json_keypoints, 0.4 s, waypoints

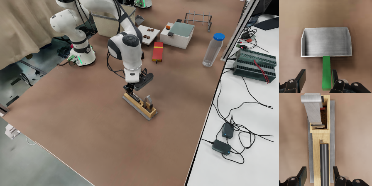R 557 -696 130, -1 0 -100, -28 -96 1, 50. L -6 217 99, 30 -1 -95, -7 -100 -1, 50. Camera 862 -1147 851, -31 50 -81, 88 48 -3
{"right": {"points": [557.7, -695.8, 250.1, 566.6, -662.7, 129.9, 546.8, -729.6, 130.3]}, "left": {"points": [-41.7, 218.2, 213.9, -8.5, 181.6, 99.0, -3.5, 251.8, 99.7]}}

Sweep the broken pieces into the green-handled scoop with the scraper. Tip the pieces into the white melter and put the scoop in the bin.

{"right": {"points": [555.1, -695.3, 251.3, 564.6, -661.6, 131.2, 544.7, -728.9, 131.3]}, "left": {"points": [-46.5, 208.1, 215.3, -13.8, 170.6, 100.7, -9.0, 240.3, 100.6]}}
